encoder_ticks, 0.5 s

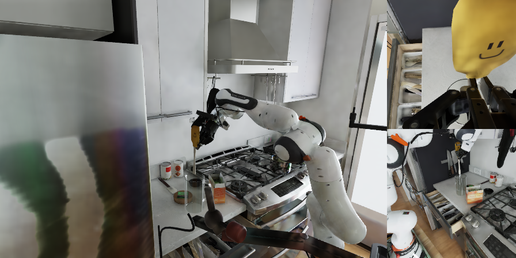R joints 53 18 -71 -84 60 87 85, 641 119 379, 15 67 -73, 98 -21 0, 12. Camera -157 953 782, 68 -69 -25, -71 -70 0
2646,2248,1243,1098,2732,3037,3020,12

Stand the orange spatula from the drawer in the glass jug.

2662,2263,1277,977,2761,3133,2937,0
